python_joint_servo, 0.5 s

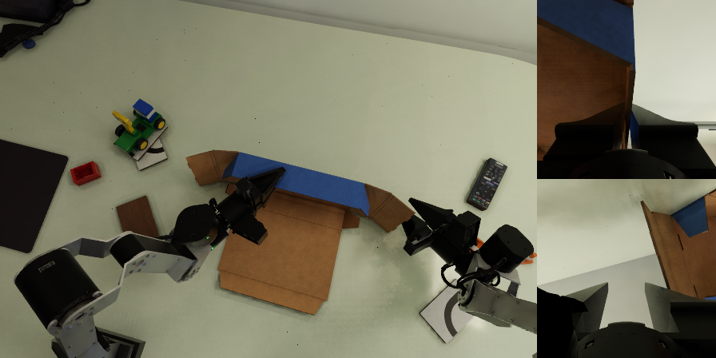R joints -11 118 40 47 -53 -6, 417 -227 77, 65 68 -33, -61 73 32, 40. L joints -31 117 34 84 4 89, 393 42 160, 82 -57 2, -1 3 100, 3. Camera 155 0 771, 34 9 -94, 24 -97 -1
right.servo_j([-0.188, 2.058, 0.695, 0.816, -0.917, -0.105])
right.gripper.move(0.040)
left.servo_j([-0.536, 2.043, 0.589, 1.473, 0.065, 1.551])
left.gripper.move(0.003)

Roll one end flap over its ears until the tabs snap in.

right.servo_j([-0.015, 1.997, 0.510, 1.035, -0.769, 0.017])
left.servo_j([-0.541, 2.046, 0.577, 1.432, 0.069, 1.545])
left.gripper.move(0.000)
